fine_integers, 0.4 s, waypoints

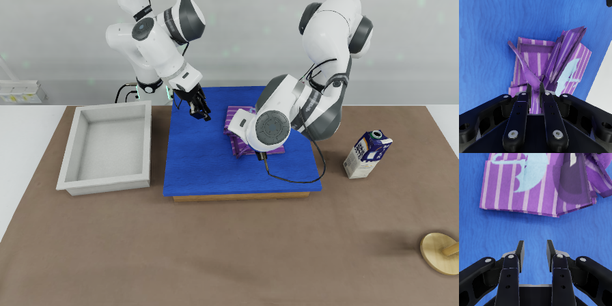R 387 -114 181, -1 42 -91, 100 2 0, 32. L 490 45 168, -56 0 -83, -80 -25 54, 14. Camera 1051 -45 882, -58 1 -81, 0 100 1
38679,-11433,18072,-19551,-19984,-4290,3181,49016,4538,16790,21363,-16568,-6448,1424

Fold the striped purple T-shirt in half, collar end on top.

38832,-13223,19486,-20033,-20031,-3988,3235,49573,4865,16036,21419,-16517,-6375,0
